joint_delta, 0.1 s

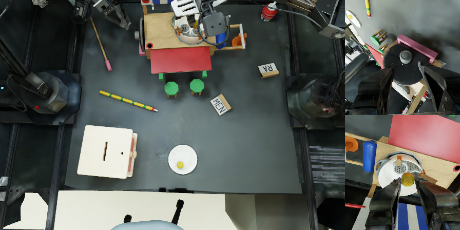R joints -23 23 -26 0 92 -134, 186 -30 211, 1 0 -100, -38 93 -1, 22. L joints 67 14 20 135 -81 70, 235 196 127, -52 -54 -66, 77 5 -64, 39. Camera -239 26 818, 22 1 -97, 2 -100 -1

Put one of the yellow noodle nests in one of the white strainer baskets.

R486485537500471476489 L500500500500500500501
